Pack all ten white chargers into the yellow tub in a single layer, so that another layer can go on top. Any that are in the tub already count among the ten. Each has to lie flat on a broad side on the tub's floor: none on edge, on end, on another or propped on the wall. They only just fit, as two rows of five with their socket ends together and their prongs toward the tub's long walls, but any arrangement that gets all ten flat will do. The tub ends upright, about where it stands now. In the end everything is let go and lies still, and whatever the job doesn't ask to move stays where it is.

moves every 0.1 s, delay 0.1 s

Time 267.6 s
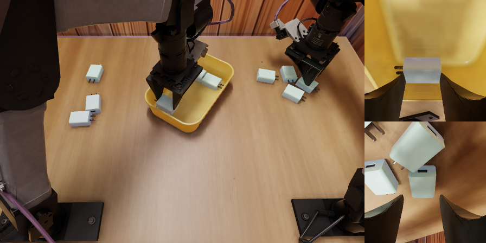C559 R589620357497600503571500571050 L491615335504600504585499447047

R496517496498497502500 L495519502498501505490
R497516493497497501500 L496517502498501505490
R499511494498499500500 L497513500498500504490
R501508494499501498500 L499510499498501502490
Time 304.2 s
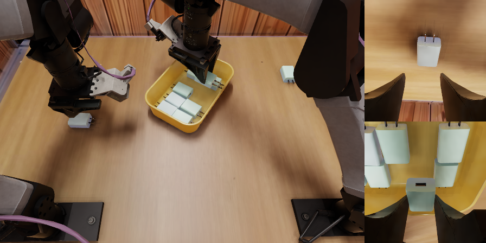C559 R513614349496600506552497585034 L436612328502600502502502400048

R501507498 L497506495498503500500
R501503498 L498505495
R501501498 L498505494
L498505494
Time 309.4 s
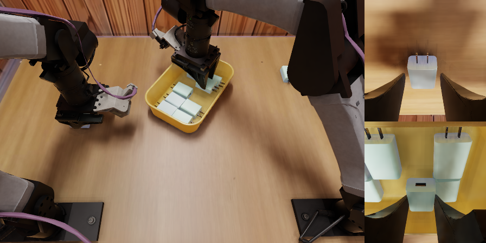C559 R514620351495600502553501585034 L435622326502600500499500400048

hold
hold
hold
hold
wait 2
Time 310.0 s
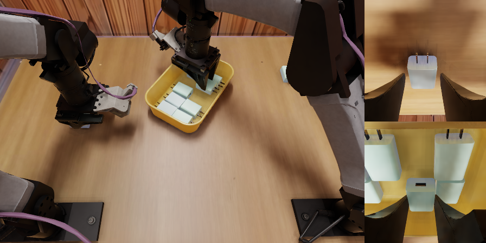C559 R514621350495600502553501585034 L435622326502600500499500400049

hold
hold
hold
R500499500500500500514 L500500500500500500472
L500500500500500500472
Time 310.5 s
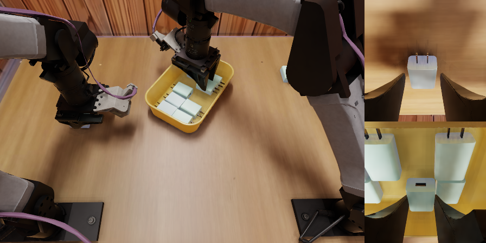C559 R514621350496600501553501585037 L435622326502600500499500400037

L500500500500500500485
R499499500500500500491 L500500500500500500488
R499499500500500500491 L500500500500500500488
R499499500500500500495 L500500500499500500488
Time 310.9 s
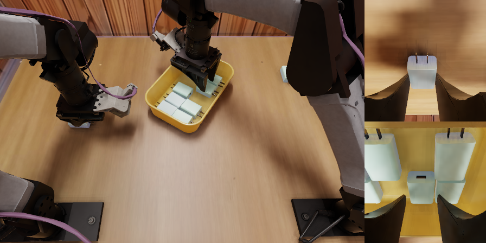C559 R514621350496600501553501585039 L435622326502600500499500400034

hold
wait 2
R498490503501498501500
R497481506502497502500
R504457511505502504500 L506476508504499499490
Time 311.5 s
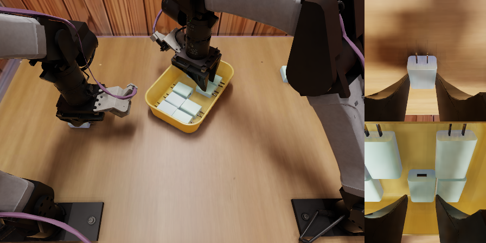C559 R515619350496600501552501585039 L435622326502600500499500400034

R513439514507507506500 L511452513508497498490
R536442514505516505511 L524443520507480498490
R556446515503525504511 L534443522505463498490
R570454520503532505507 L544457523502448497490
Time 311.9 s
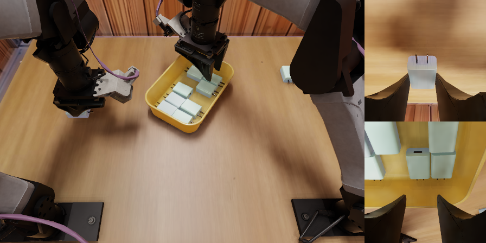C559 R522606352496600502561501580049 L441607330503600502511501401034

R573465521503536506500 L550470521501438497490
R574478519503537505500 L554480520501433496490
R573485517502537505500 L555483520501431496490
R572491517502537505500 L554488520500430496490
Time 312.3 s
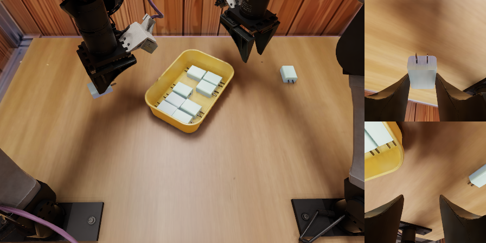C559 R548601360497600503586501550050 L457599338503600503565500424034

R571494517503537504500 L555492521500429496490
R566513516501534503500 L556495521500429496490
R561530514498531503500 L556496522500430497490
R544533509498523502500 L557496523500430497490
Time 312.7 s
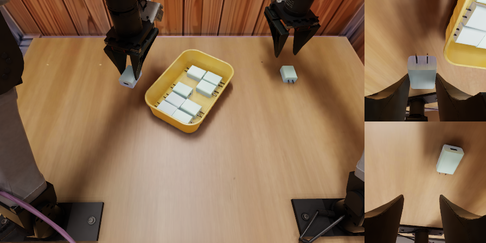C559 R571606367497600504599502515050 L473598345503600504598498482034

R529534505498517502500 L557496525500430496490
R511528500498509501500 L557497527501430497490
R500520498498503500500 L557497530502430498490
R499511499 L555510531502434497490
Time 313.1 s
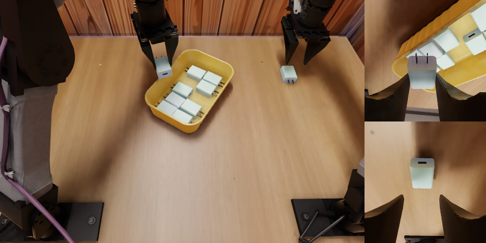C559 R578615369498600503600502502050 L492597352502600504588496547034

R499506500 L553524532503438496490
R499505500 L530537519500456500490
R499505500 L513543510499473503490
R499505500 L498533504498486503490
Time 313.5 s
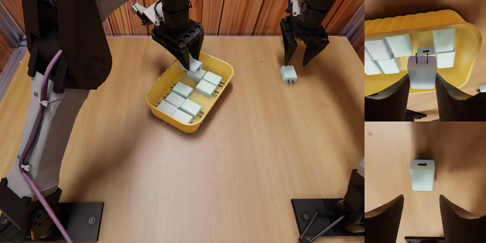C559 R578615369498600503600502502050 L505607358503600505557495582034

R499504500 L491525503498493502490
R499504500 L492514503499497502490
R499504500 L494507502
R499505500 L495503503
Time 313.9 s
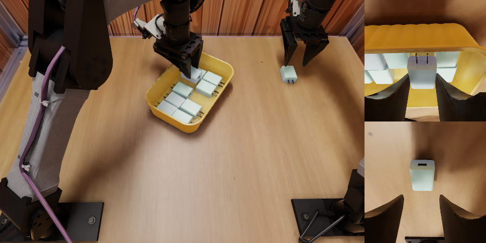C559 R578615369498600503600502502050 L505613358501600503553497585034

R499504500 L495503503
R500504500 L495503503
R500503500 L495503503
R500503500 L495503503
R500503500 L495503503
R500503500 L495503503
R500503500 L495503503
R500503500 L495503503
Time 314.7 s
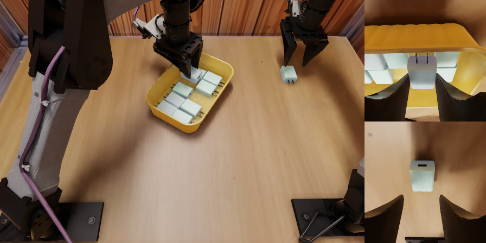C559 R578616369498600503600502502050 L505613358501600503553497585034

R500502500 L495503503
L495503502
L495503503
L495503503
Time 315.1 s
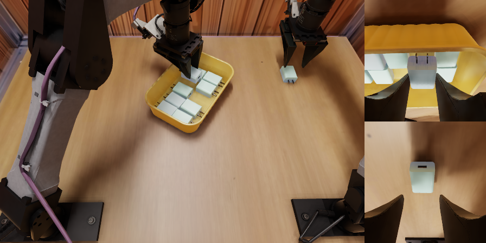C559 R578617369498600503600502502050 L505613358501600503553497585034

L495503503
R500507500 L495504504501497502490
R501514501501501500500 L494504505502496504490
R501518499 L494509504501496505490
R501519498 L493514504500497505490
R501514498 L494517503500498505490
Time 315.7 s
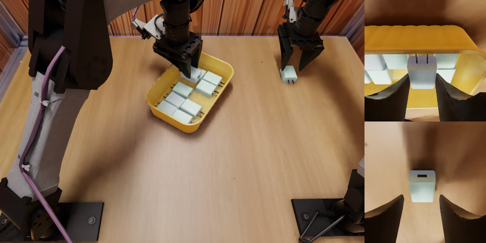C559 R578622369498600505600502501050 L505614358500600502551498586034

R501510498 L495518503500499505490
R501505499 L495515503500499505490
L495513502500499505490
L497509501500501503490
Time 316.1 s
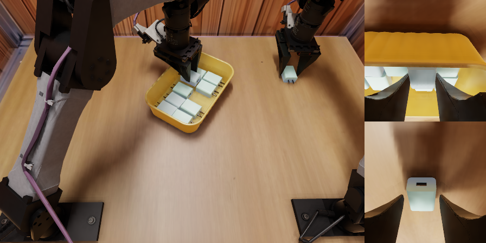C559 R578625369498600504600502501050 L504618358498600500550501587034

L499504500500503501490
L499502501501503501490
L499502501
L499502501
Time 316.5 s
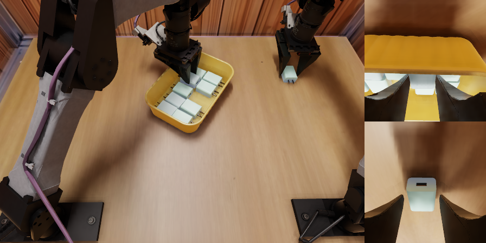C559 R578625369498600504600502501050 L504618358498600500550501586034

L499502501
L499502501
L499502501
L499502501
L499502501
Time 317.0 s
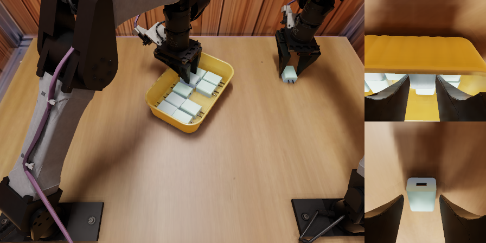C559 R578625369498600504600502501050 L504618358498600500551501586034

L499502501
L499502500
L499502500
L498502501
L498502501
R500500500500500500472 L498502500500500501514
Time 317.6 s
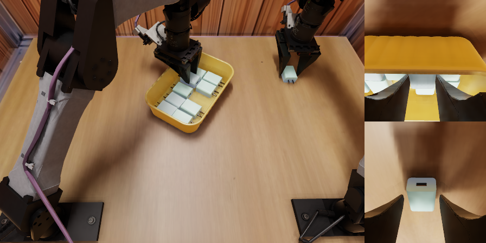C559 R578625369498600504600502501050 L504618358498600500552501585034

R500500500500500500472 L499502500
R500500500500500500484 L499502500
R500500500500500500488 L499502500500500501491
R500500500500500500488 L499502500500500501491
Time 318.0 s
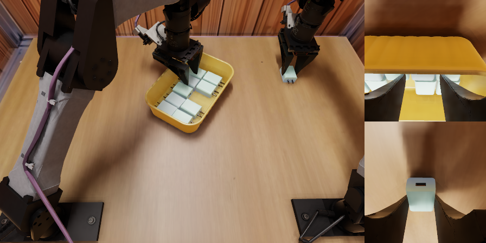C559 R578625369498600504600502501035 L504618358498600500552501585044

R500500500500500500488 L499502500500500501494
L499502501
L499501501
hold
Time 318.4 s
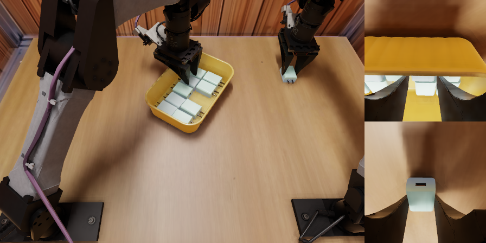C559 R578625369498600504600502501035 L504619358498600499552502585039

L498490504503500501500
L498481507504500501500
R497471503504500500490 L496466507505500501500
R495441507508499500490 L495455504504501500500
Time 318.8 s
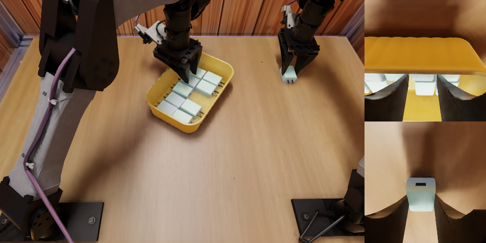C559 R578625369498600503600502501035 L504615359497600501552501585039

R479423502509489500490 L483438502510504498500
R463414500513479501490 L472424502516506495500
R442424489512471501490 L452417501514509498500
R431437483511467502490 L439412503513510500500
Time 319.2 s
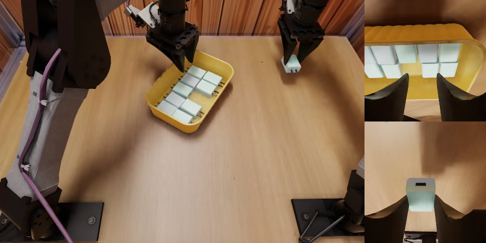C559 R568607365498600504599502515034 L497599359499600508556494582039

R427455479509465502490 L428439502509512504500
R426466476508465502490 L425465502507513506500
R426481474505465502490 L420481496503515508500
R426491474502465501490 L420486495502516508500
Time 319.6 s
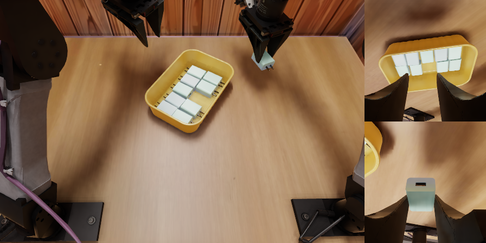C559 R543602356496600505586501551034 L473587360495599511564494577039

R427491475502466501490 L420487496503516508500
R426494475502467501490 L421486495505517507500
R432507479503470501490 L424487495505516507500
R437516484504473503490 L427488493505516506500
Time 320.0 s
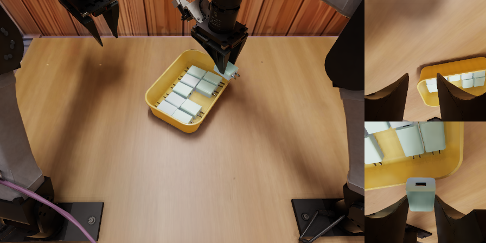C559 R518602345494600504563501578035 L447587361491599513573498569039

R463528489502484501490 L445490494505513504500
R484536493499493499490 L461491493504511501500
R500527493498498498490 L476501495501508500500
R504518496 L484510496498506500500
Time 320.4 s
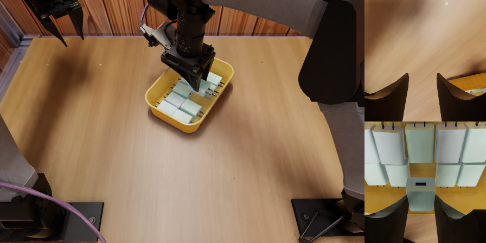C559 R509614341494600503552501585035 L431589361489598515579500562039

R502506499 L491507496498504499500
L496502497499502498500
R499496501 L500501498
R499496501 L501501498
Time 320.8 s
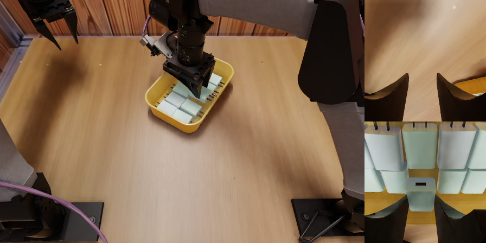C559 R509617341495600502552501585035 L429590360489598514581501559039

R499496501 L501501498
R500496501 L501501498
R500496501 L501501498
R499496501 L501501498
R499496501 L501501498
R499496501 L501501498
R500496501
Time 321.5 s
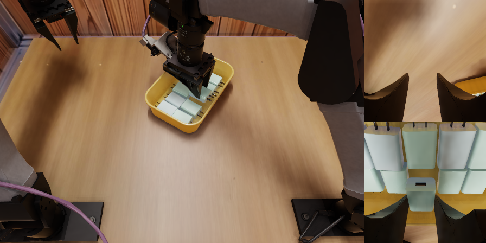C559 R509617341495600502552501585035 L429591360490599513581501559038

R500496501
R499496501 L500498500
R499496501 L500498500
R499496501 L500498500
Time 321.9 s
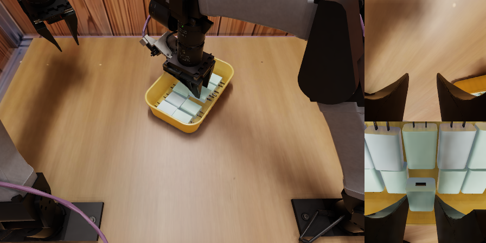C559 R509617341495600502552501585035 L429591360491599513580500559038

R500501502500498500490 L500497500
R501506503500496499490 L500498500
R501510503500497499490 L500498500
R500513503499497498490 L500498500
R501512501499498498490 L500498500
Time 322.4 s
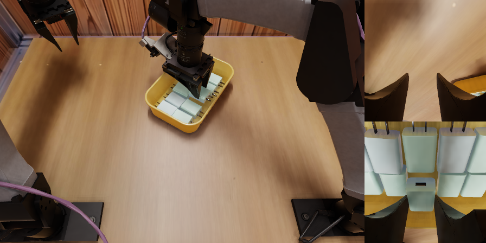C559 R509619341495600502551501586035 L429591360491599513580500559038

R501510501 L500498500
R500504501500500499490 L500498500
R501502500500501499490 L500498500
L500498500
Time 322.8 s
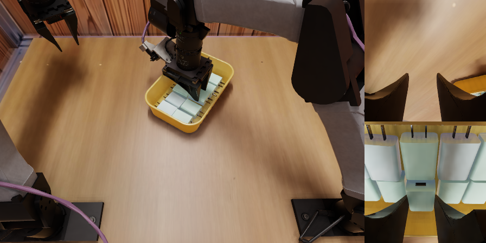C559 R509621341495600501551501586035 L429591360491599513580500559038

L500498500
L500498500
L500498500
L500498500
L500498500
L500498500
L500498500
L500498500
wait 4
R500499500500500500514
hold
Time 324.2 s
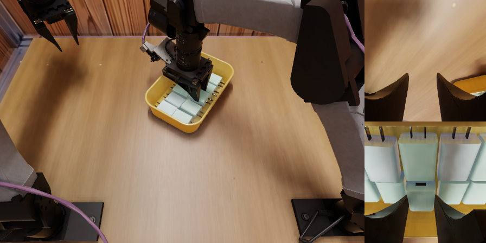C559 R509621341496600501552501586037 L429591360491599513580500559038

hold
R499499501500500501491
R499500501500500501490
R499499500500500500494
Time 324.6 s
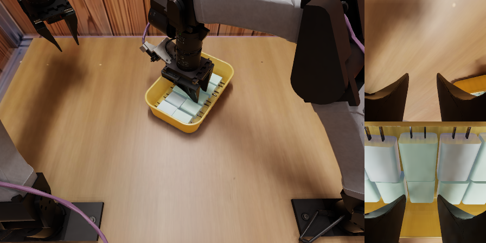C559 R509621341496600501552501586038 L429591360491599513580500559038

hold
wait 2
R496489502500500503500
R493480502500500504500
R491453502504500509500
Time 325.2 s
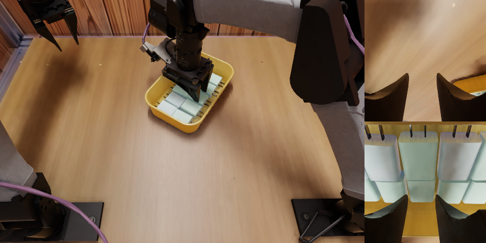C559 R509619341496600501552501586038 L429591360491599513580499559038

R491430503509500512500
R493419499514499517539
R492407499520499524539
R488420505519500520521
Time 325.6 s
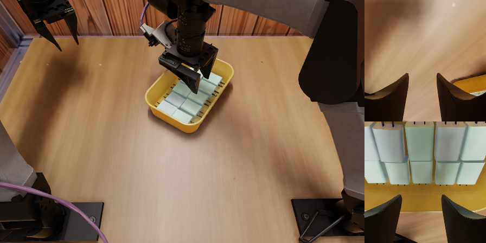C559 R507603343486598512552498585076 L429591360491599513580499559038

R484444509513500513500
R486484507505500504500
R493511501499500498500
R497516497497499497500
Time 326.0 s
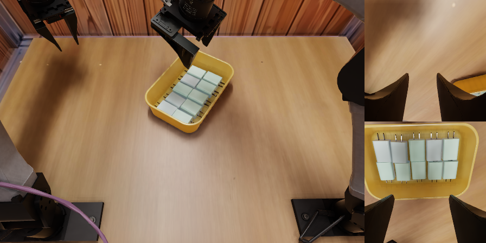C559 R504590346475595522553494585077 L429591360491599513580499559038

R498509497
R499502496
R498500496
R499500496
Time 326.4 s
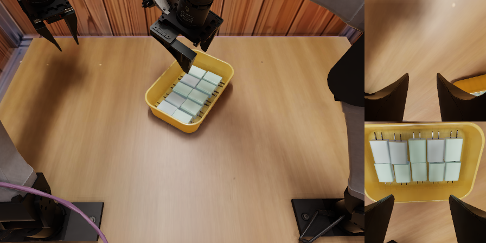C559 R504593346477595520553495585077 L429591360491599513580499559038

R499500496
R499500496
R499500496
R499500496
R499500496
R499500496
R499500496
R499499497
R498498497
R498497498
R499497499
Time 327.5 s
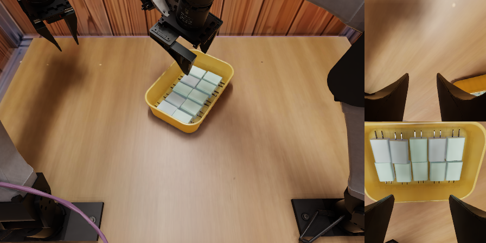C559 R503593345478596519552495585077 L429591360491599513580499559038

R499497500
R500497500
R500497500
R500497500
R500497500
R500497500
R500497500
R500497500
R500497500
R500497500
R500497500
R499497500
R499496500
R499496500
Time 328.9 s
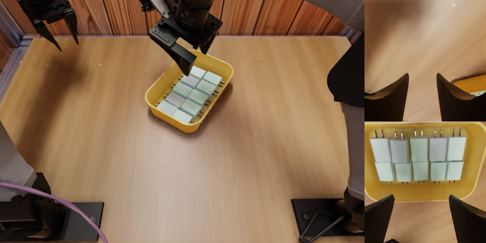C559 R504594345478596519552495585077 L429591360491599513580499559038

R499496500
R499496500
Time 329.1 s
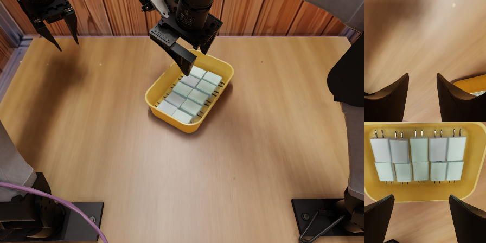C559 R504594345478596519552495585077 L429591360491599513580499559038

done
